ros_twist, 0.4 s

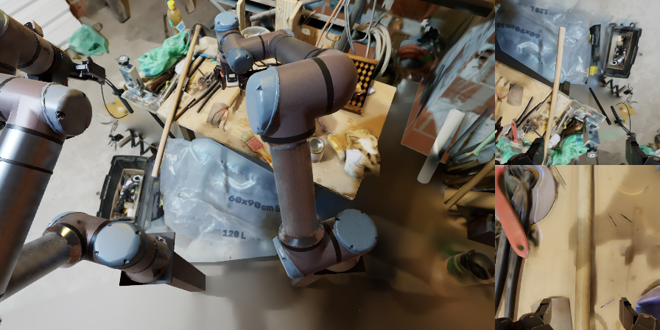R 628 5 85, 0 0 -100, -46 -89 0, 75. L 372 371 426, 47 1 -88, 0 100 1, 88. Camera -177 -30 962, 47 -1 -89, -5 -100 -2

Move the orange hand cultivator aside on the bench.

right_twist: {linear: {x: -0.001, y: 0.000, z: 0.000}, angular: {x: 0.00, y: 0.00, z: 0.00}}
right_gripper: {position: 0.075}
left_twist: {linear: {x: 0.000, y: 0.000, z: 0.000}, angular: {x: 0.00, y: 0.00, z: 0.00}}
left_gripper: {position: 0.088}
